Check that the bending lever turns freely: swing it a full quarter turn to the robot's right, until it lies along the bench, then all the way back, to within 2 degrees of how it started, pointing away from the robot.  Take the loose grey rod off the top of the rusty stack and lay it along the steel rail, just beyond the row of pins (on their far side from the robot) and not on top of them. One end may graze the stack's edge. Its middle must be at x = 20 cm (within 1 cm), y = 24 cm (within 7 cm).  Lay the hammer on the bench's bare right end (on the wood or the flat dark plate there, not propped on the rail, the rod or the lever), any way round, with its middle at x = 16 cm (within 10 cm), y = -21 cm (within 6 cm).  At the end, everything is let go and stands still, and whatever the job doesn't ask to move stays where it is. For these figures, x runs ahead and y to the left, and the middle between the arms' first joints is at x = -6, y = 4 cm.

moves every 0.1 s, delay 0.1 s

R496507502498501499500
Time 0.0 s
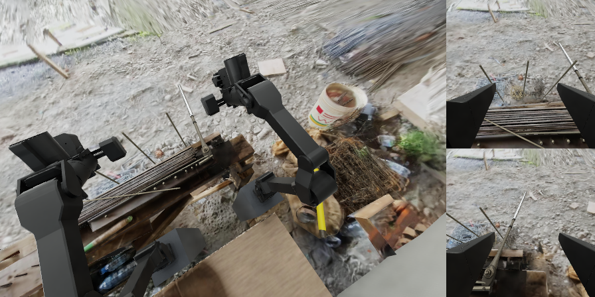C563 R498615362459566563583499555086 L404613303463565566586498551086

R492513503496501498500
R482529506492503496490
R475541509488505495490
R469553512485506493487
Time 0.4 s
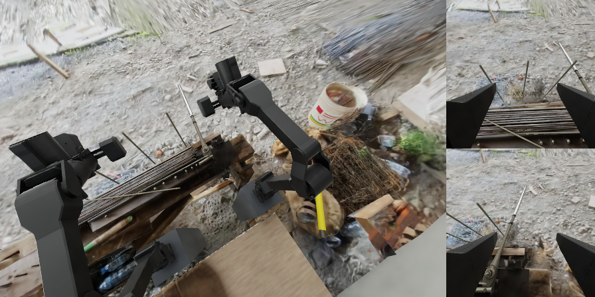C563 R493623364464573559585499553076 L404613303463565566586498551086

R467556513484506492500
R465558513483506492485
R465556513484506492500
R467557513484506492486
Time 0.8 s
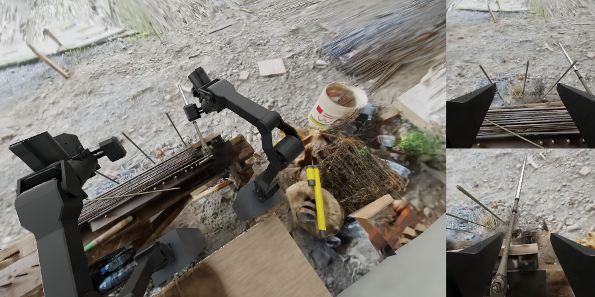C563 R480646368478587543589500546058 L404613303463565566586498551086

R467557513484506492500
R471559514486505493489
R475559515489504495500
R482555515494502498495
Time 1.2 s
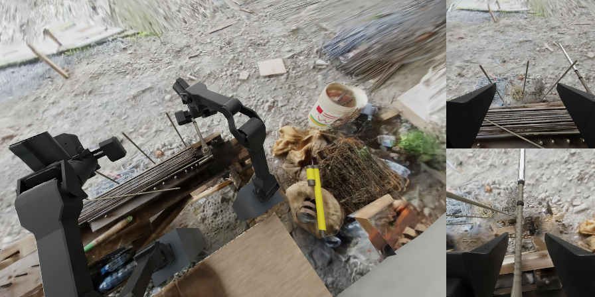C563 R467673373492597525592498538040 L404613303463565566586498551086

R487550516
R492540513
R495531509
R498520506
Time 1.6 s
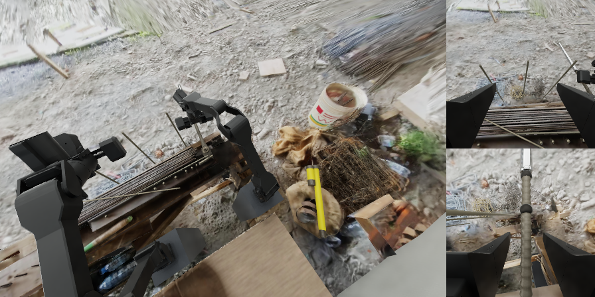C563 R464690378493597523593498537044 L404613303463565566586498551086

R498514504
R499507502
R499502501
hold
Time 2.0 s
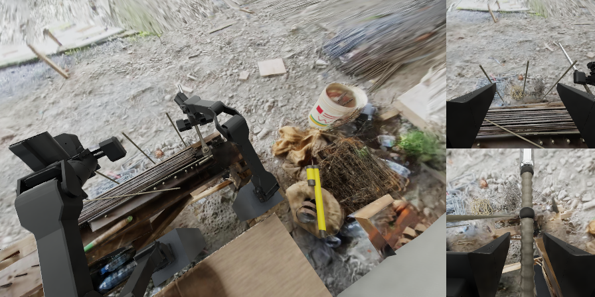C563 R464694379493597523593498537044 L404613303463565566586498551086

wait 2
R500499500500500501485
R500498500500500501485
R500499500500500501466
R500499501500500500476
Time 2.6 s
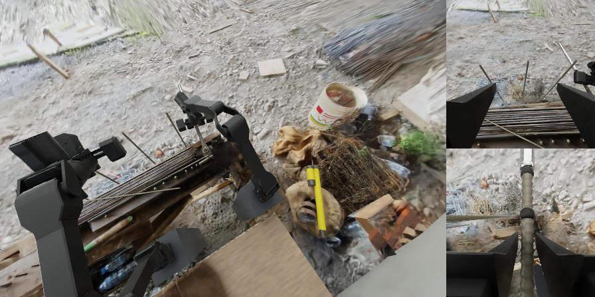C563 R464693379492597523593499537017 L404613303463565566586498551086

R500500500500500500482
R500500500500500500490
R507498503501503501490
R512497506501506501490
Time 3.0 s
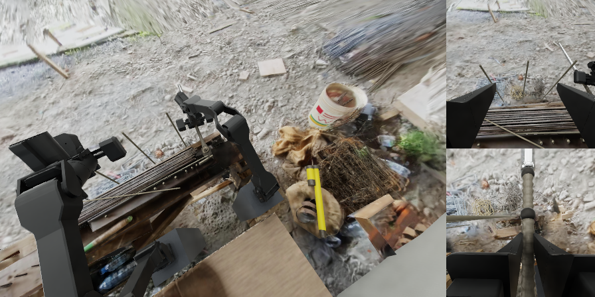C563 R463693379491597523593500537010 L404613303463565566586498551086

R524496509502512501490
R535494514502517501490
R546491514503522501490
R551491512503523501490
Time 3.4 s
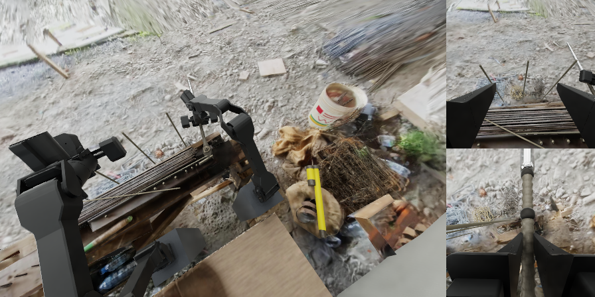C563 R471692382492596526598502522010 L404613303463565566586498551086

R552492507504523501490
R551492503503523502490
R551493498503524502490
R551493495503524502490
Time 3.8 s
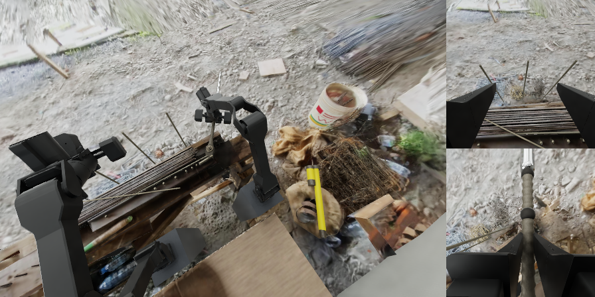C563 R491689385499595532599504490010 L404613303463565566586498551086

R550493491503523502490
R549493487503523502490
R547494483503523502490
R545495480504523502490
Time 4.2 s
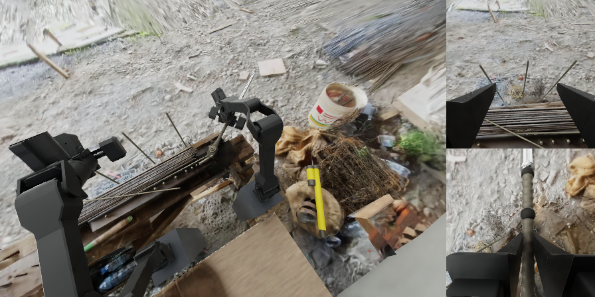C563 R512686381509593535589508456010 L404613303463565566586498551086

R543495476504523502490
R541495473504523502490
R539496470503523502490
R536496468503523502490
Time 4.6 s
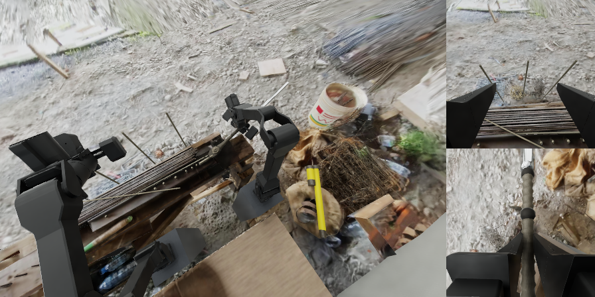C563 R527684372517592535574512433010 L404613303463565566586498551086

R532497464504523503490
R530497463504522503490
R524498465503520502490
R517498471503517502490
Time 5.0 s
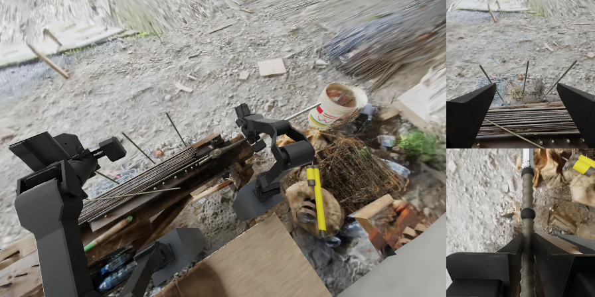C563 R540683358526591532549516414010 L404613303463565566586498551086

R511497480503512501490
R506497487503507501490
R502497495502503501490
R500497501
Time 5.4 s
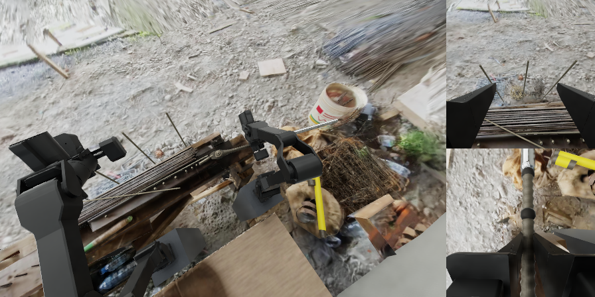C563 R544683349530591529535518408010 L404613303463565566586498551086

R499496504
R499496503
R499496503
R499496504
R499497503
R498497503
R499497502
R499497503
R499497503
R499497503
R499497503
R499497503
R499497503
R497497510501496499490
R495497517501493498490
R488497526500488497490
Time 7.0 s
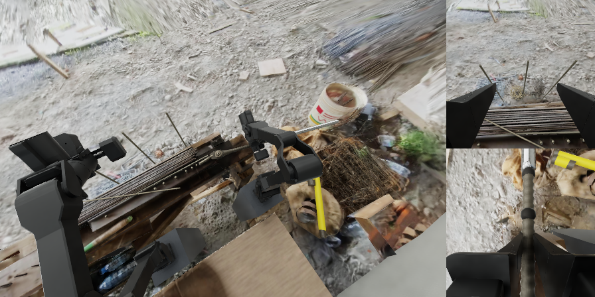C563 R544683350529591529537517409010 L404613303463565566586498551086

R482497533500484498490
R476497538498480498490
R471498541498478498490
R466499539498478497490
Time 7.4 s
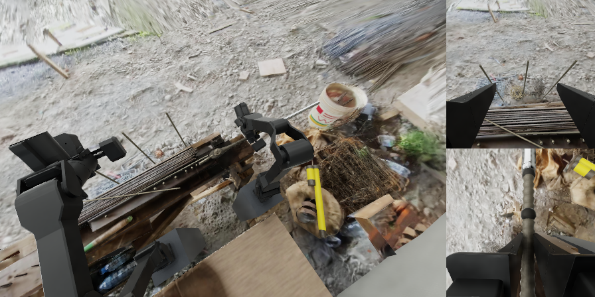C563 R535683364523591533561513422010 L404613303463565566586498551086

R464500536498478497491
R462501532498477498491
R460502530497477498491
R457503526497477498491
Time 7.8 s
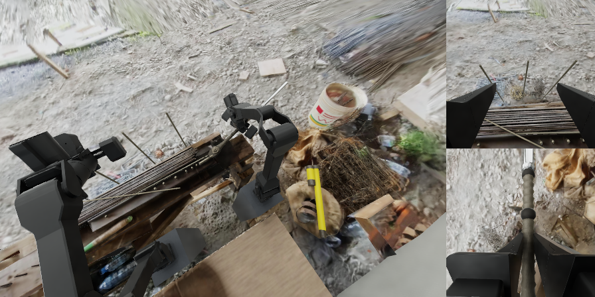C563 R522684375516592535580509441009 L404613303463565566586498551086

R456503523497478498491
R454504518497478497491
R453505515497478497491
R452506510497477498491
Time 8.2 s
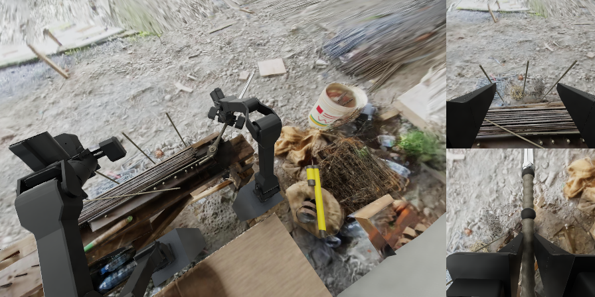C563 R502687384507594534596503472010 L404613303463565566586498551086

R452506507497477498491
R452507502497478498491
R451507499497477497491
R452508495497477497491
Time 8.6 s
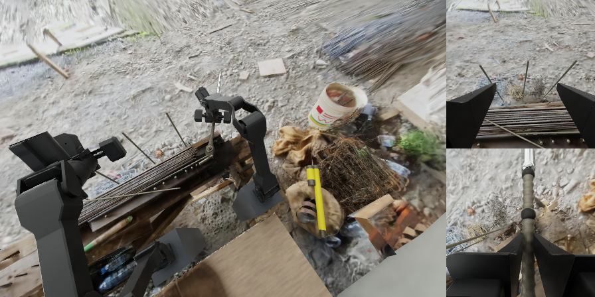C563 R483689385499595530600500503009 L404613303463565566586498551086

R452509491497477498491
R459508489497480498491
R466508488497483498491
R477506491498489498491
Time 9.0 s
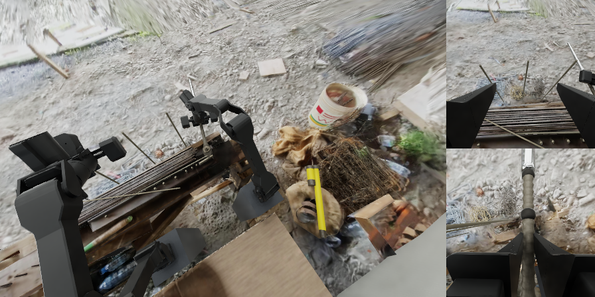C563 R468692381493596526596499529010 L404613303463565566586498551086

R487504494499493499491
R495503497499497500491
R500502499
R501502500500500500518
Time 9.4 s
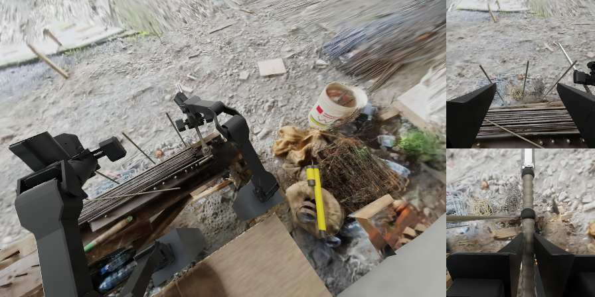C563 R463693379492597524593498538009 L404613303463565566586498551086

R501502500500500499518
R501502499499500499517
R501503499
R502504499
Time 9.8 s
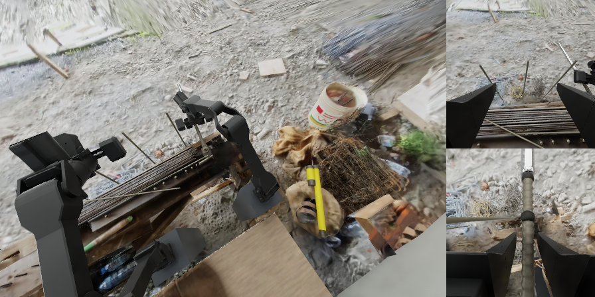C563 R463693379492597524592498538027 L404613303463565566586498551086

R501502499
hold
hold
R501499500500500500511
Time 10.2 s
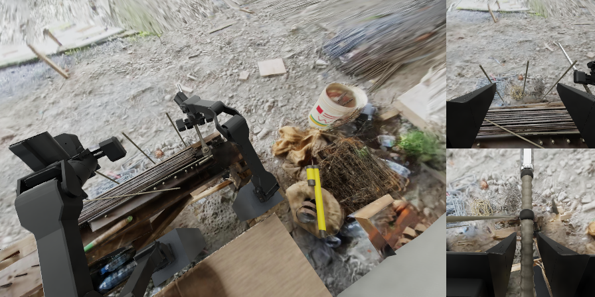C563 R463693379493597524593498538027 L404613303463565566586498551086

R501498500500500500511
R501493497500500500506
R501487496
R503474493
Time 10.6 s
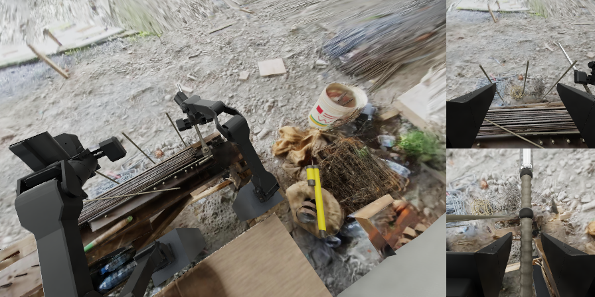C563 R464691378492597524592498538039 L404613303463565566586498551086

R504464491
R505464491
R504468492
R503480494
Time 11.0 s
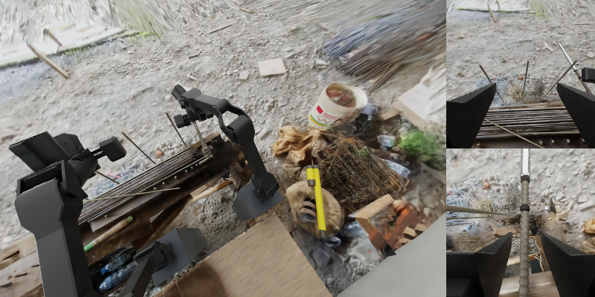C563 R465679376492597524592498538039 L404613303463565566586498551086

R501486497
R500494499
R500497499
hold
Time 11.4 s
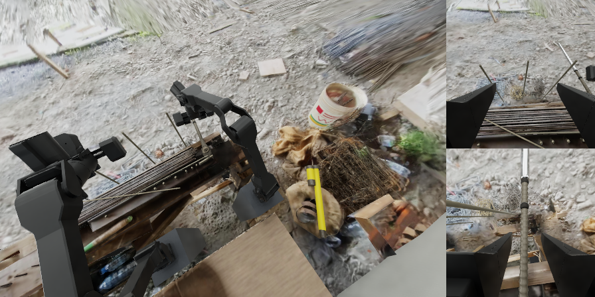C563 R465674374492597523592498538039 L404613303463565566586498551086

hold
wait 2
R503494501 L499502498498503501500
R507487502 L497504497496507502500
R517470505 L494509493492516504495
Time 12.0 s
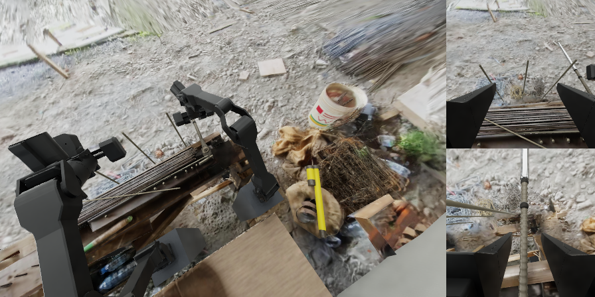C563 R466673375492597523593498538039 L404614303464566566587499549086

R525459507 L492512490489523506495
R539456510501502501500 L491516487487527507493
R548459512502504501500 L490516487486529508500
R557468514503506500500 L489517486485530508493
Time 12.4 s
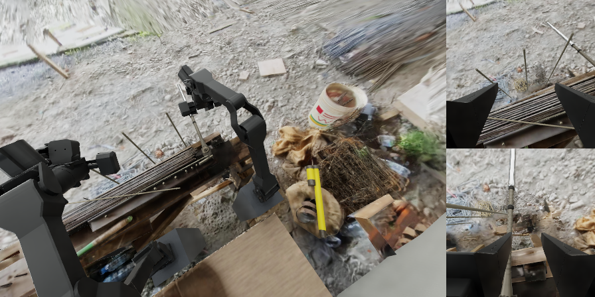C563 R477657378492597524593499536039 L401619298480574564598511519077

R560474515504507500500 L489518485485530508500
R562479515504508500500 L490517485485531508494
R563480516504508500500 L489518486485530508500
R563479516504507501500 L489517486486530509494
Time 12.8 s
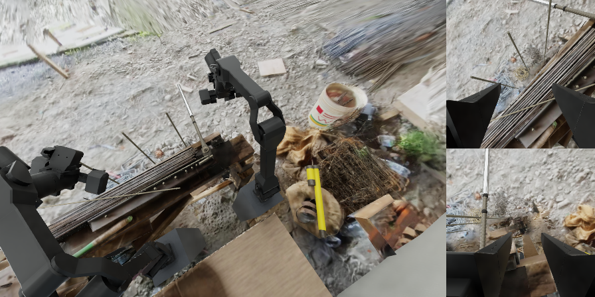C563 R501647385494595530597498526039 L396626293496585552595520474070

R562479515503507501500 L489517486485530508500
R558480514503507501500 L488517485485530508494
R555481514503506500500 L489518486485531508500
R545485511503505500500 L490518487485530508493
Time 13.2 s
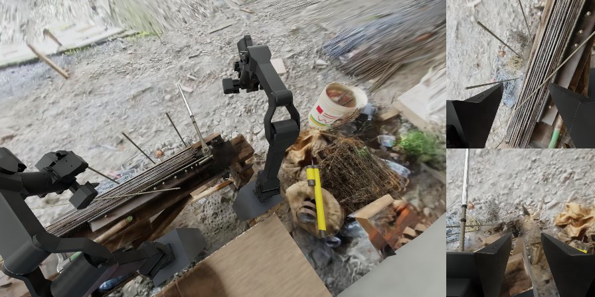C563 R525638392496594535599498516039 L392633287505594534573519435062

R536488509502504500500 L490517488485530508500
R522493506 L491517489485530508494
R514494504501502501500 L491518490485530509500
R506498501 L490524489488525507493
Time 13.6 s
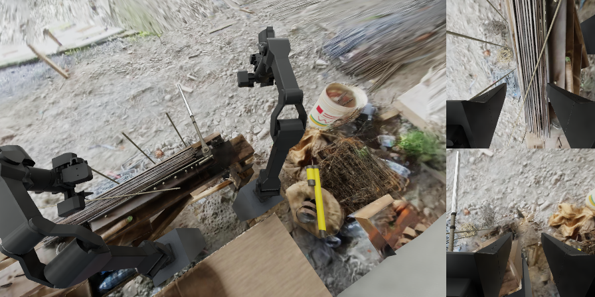C563 R538634395497593537599499511039 L388640282505599512538509408054

L490529488490520505500
L491534490495510503493
L493537493498504501500
L497528497500500500495
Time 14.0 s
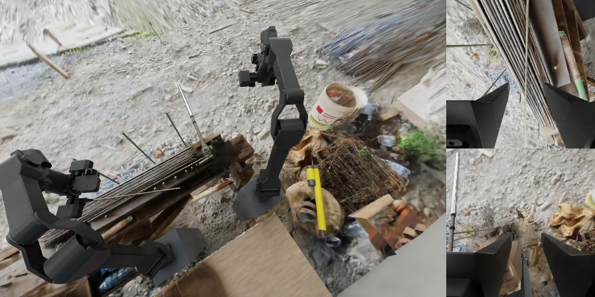C563 R539634395497593537599499510039 L384654278500600500516500401041

L499518499
L499507501
L499502501
hold
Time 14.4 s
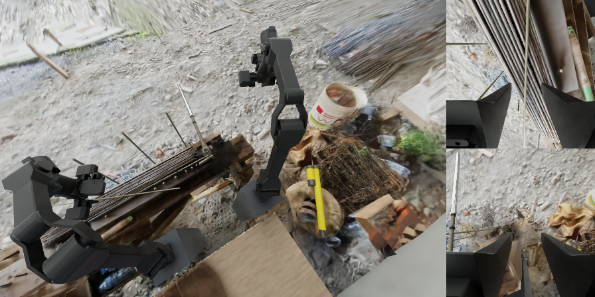C563 R539634395497593537599499510039 L384659277500600500516500401042

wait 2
L500508500500500500490
L500517499500500501490
L500525498500500500492
L500528499
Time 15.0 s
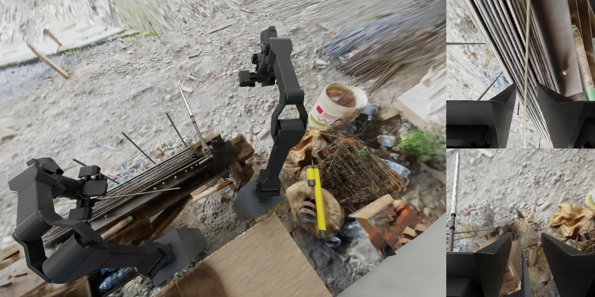C563 R539634395497593537599499510039 L384664277500600500516500401030

L500521500
L500514500
L500506501500500501471
L501503500499500500473
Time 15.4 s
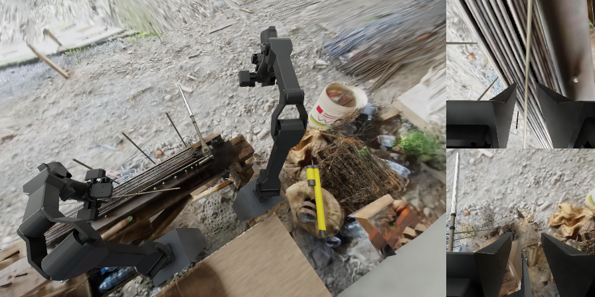C563 R539634395497593537599499510039 L384671277500600500516500401012

L500501500500500500487
hold
hold
hold
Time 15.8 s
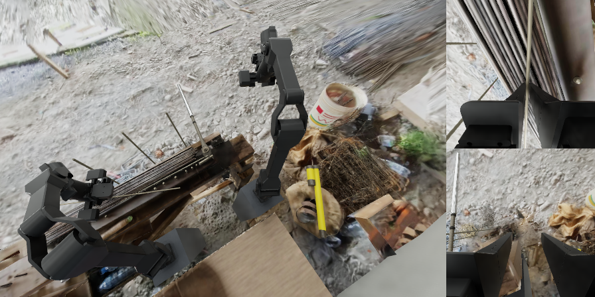C563 R539634395497593537599499510039 L384671277500600500516500401003

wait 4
L501493500
L501486500
L506472501500497501497
L513463502500495500497
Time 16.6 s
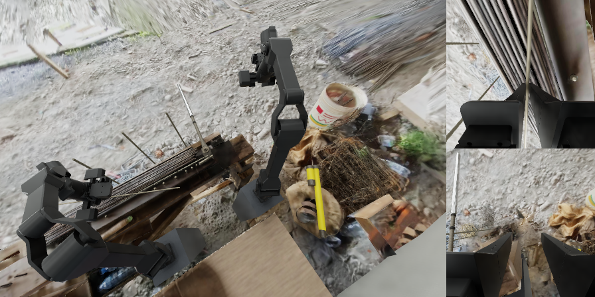C563 R539634395497593537599499510039 L385666277500600500516501401003

L534473506501487500497
L554490507501480500497
L559500508501478500497
L554500507501480500497
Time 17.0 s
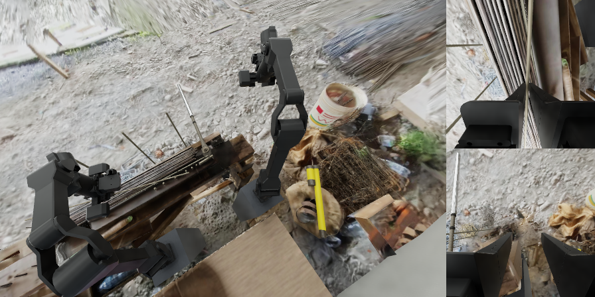C563 R539634395497593537599499510039 L400659279500600500535500406003

L540506505500485500497
L529512504500489500497
L514512502500494500497
L505510501
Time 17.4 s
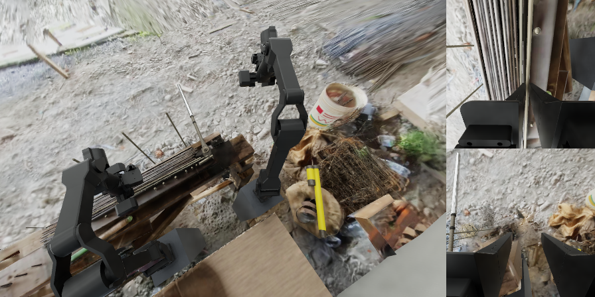C563 R539634395497593537599499510039 L416663281500600500554500416003

L500505501
L500502501
hold
hold
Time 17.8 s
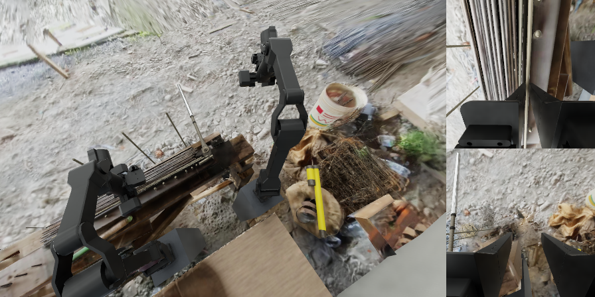C563 R539634395497593537599499510039 L416664281499600500553500416003

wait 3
L500506500
L500511500
L500516499
L500516500
L500513500
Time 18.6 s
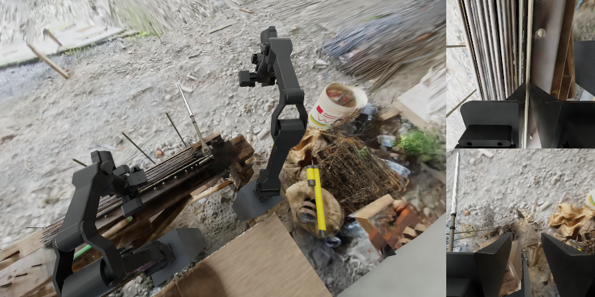C563 R539634395497593537599499510039 L416669281499600500553500416003

L500510500
L500505500
hold
L500500499500500500514
